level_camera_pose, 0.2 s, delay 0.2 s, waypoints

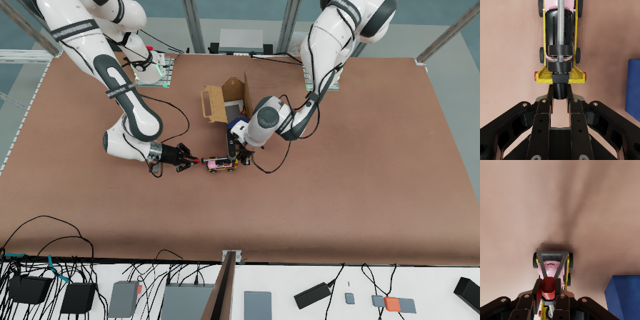R -208 827 274, 64 76 6, -9 0 100, 20. L 8 829 294, -24 97 -1, -12 -1 99, 20. Camera 932, 1 95 32, 100 -1 0
R448707318564576506491500600020 L502707324476597499488499599020

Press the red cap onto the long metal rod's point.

R449707318564576506491500600000 L502707324476597499488499599000
